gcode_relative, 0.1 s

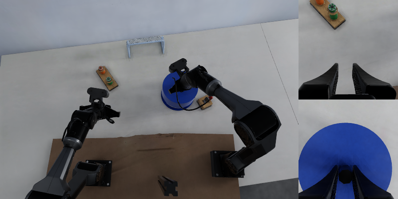R 347 -117 129, 26 13 -96, 44 -90 0, 21. L 256 227 142, 43 -11 -90, -24 -97 0, 24. Camera -11 44 991, 33 -1 -95, -7 -100 -1

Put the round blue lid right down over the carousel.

T1 G91 G1 X-0.1 Y0.0 Z-3.8 A0.0 B0.0 C0.0 S9.0
T2 G91 G1 X0.0 Y0.0 Z0.0 A0.0 B0.0 C0.0 S23.7
